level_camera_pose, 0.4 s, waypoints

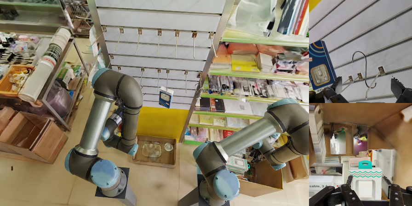R 757 1368 398, -9 96 -27, -24 -29 -93, 56. L -127 975 663, 47 15 87, -79 -36 49, 87. Camera 2235, 1 84 55, 100 -1 0
R689842350491596473476471407056 L468744416547515587421464549087

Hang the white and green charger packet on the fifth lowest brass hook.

R693857344492596472477471407056 L468744416547515587421464549088
